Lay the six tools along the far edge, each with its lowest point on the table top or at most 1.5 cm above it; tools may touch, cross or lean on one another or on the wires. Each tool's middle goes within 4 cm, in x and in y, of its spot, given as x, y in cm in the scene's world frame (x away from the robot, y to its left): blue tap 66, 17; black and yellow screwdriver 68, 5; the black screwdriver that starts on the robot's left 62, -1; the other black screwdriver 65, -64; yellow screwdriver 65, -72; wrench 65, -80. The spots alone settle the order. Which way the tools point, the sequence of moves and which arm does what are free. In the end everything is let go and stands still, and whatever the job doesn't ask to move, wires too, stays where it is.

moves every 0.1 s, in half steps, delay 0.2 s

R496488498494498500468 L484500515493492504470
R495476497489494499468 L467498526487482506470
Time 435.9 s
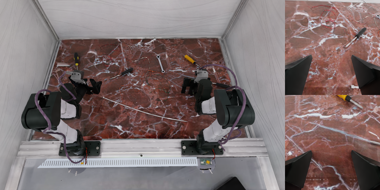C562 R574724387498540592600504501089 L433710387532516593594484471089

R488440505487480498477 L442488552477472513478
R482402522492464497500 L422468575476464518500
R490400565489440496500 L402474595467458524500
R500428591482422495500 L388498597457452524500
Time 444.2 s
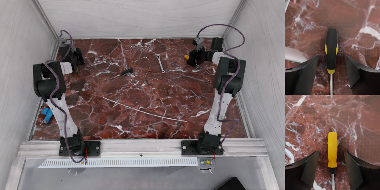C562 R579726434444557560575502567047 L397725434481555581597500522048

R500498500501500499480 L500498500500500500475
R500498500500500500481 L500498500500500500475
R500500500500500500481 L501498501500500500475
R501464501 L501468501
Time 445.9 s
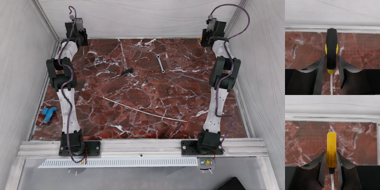C562 R603722462499561579600501500020 L408720467498557582600500502025

R506500519511506498490 L525506516510506499490
R504502510507504499490 L525504513507506499490
R502498509506504500490 L525502510504506499490
R501498507 L523496511504506499490
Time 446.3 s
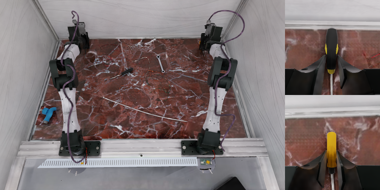C562 R604726463501559581600501498020 L408725467498557582600500502025

R502498506 L515496511504504499490
R502498506 L508496509
R502498506 L508496509
R502498506 L509494510506502500490
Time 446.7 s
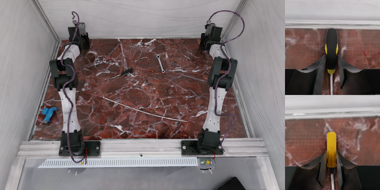C562 R604726463501558581600501498020 L408725467499557582600500502025

R502498506 L515496511504504499490
R502498506 L515496511504504499490
R502498506 L514496509
R502498506 L514496509
R502498506 L515496511
R502498506 L515496511
R501498504 L515494511504504499490
R501498504 L515496511
L514496509
L515496511
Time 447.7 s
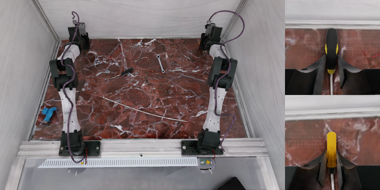C562 R604726464502558582600501497020 L408725467499557582600500501025

L515496511
R500498500501500499535 L515496511504504499529
R500498500501500499535 L515494511504504499529
R500498500501500499532 L515494511504504499528
L515496508
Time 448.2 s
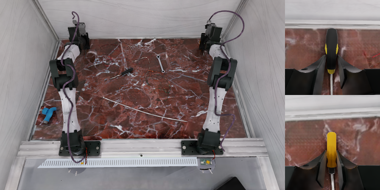C562 R604726464502557582600501497053 L408725468499557582600500501052

R500496500 L515498508
R500496500 L515496508
R500496500 L515498508
R501456499 L515462508
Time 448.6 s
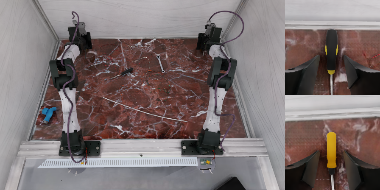C562 R604726464502557582600501497054 L409725468499556583600500501054

R503416500501502499500 L517424507504504499500
R511396485500516500500 L534392502506510500500
R520376471500528500500 L551364497507518499500
R532354442507556499500 L580366467506534500500
R542334418517580498500 L607360443506546500500
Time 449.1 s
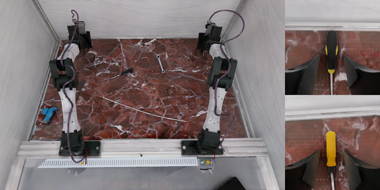C562 R605723462508561579599501489054 L409721467501558581600500499054

R543360371511602498500 L641366418508562501500
R545388348510614499500 L664384405511570501500
R544426330507620499500 L674424391506576500500
R545460316500624500500 L671454383501576501500
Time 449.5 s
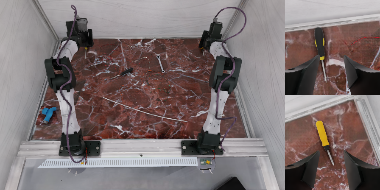C562 R607710444540561569586500450054 L425708454520559578597500475054

R543476304497624500500 L666470377497576503500
R539478297496624498500 L661476371496576504500
R536476302496620496500 L659470369497576503500
R534472309498620494500 L657470366497574503500
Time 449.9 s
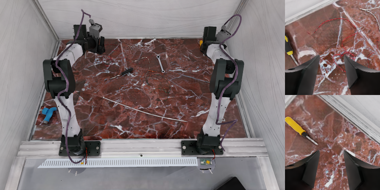C562 R610710423565563541553500415054 L444708439541562567585500448054

R538472320499616493500 L654478372499572501500
R540470331503614492500 L649488376499568501500
R539506351496594493500 L631520400499558501500
R537546358485578498500 L612548422497546500500
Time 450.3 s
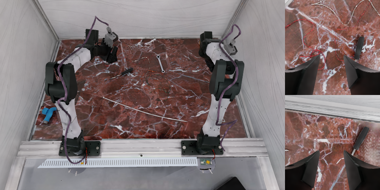C562 R612709400576566501497505400054 L468708420560564547561501420054

R538550395482550497500 L575548449494530500500
R533546425485528498500 L548542473494516500500
R520524450486512499500 L529528488496508498500
R513506467489506499500 L520518490496506498500
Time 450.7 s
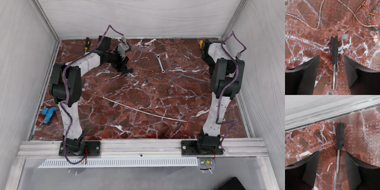C562 R616716390574565482473503404054 L478714413565566538549501413054

R510492475489502496500 L515508490497506497500
R509486476488500492500 L510506491497506497500
R510486475486500494500 L510506491497506497500
R510486475486500494500 L511506488495504497500
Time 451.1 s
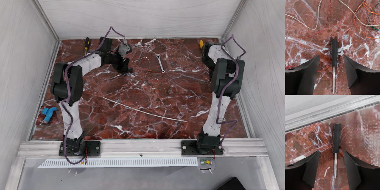C562 R616718389574565482472504404054 L478715414565566538549501413054

R511486474486500494500 L513506488495506497500
R509486474486500494500 L515506487495506497500
R509486474486500494500 L515508487495506497500
R510486472486500494500 L515506487495506497500
R510486472485500495500 L515508487495506497500
R510488472485500495500 L515506487495506497500
R510486472485500495500 L515508487495506497500
R510486472485500495500 L515508487495506497500
R509486474485500495500 L515506487495506497500
R509486474485500495500 L515506487495506497500
R509486474485500495500 L515506487495506497500
R518496463488504495500 L516514491494504502500
R527506455489510496500 L514520495494504508500
R531528454490512498500 L514536504495502512500
R534542460492514499500 L518546511498502513500
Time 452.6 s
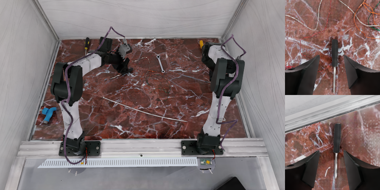C562 R616719388574565481472504404054 L478716414565566537549501413054

R528536465489508499500 L519538510498502510500
R517528468484502500500 L519526507498502504500
R510516469484500500500 L516504509
R510504472486500499500 L515488514
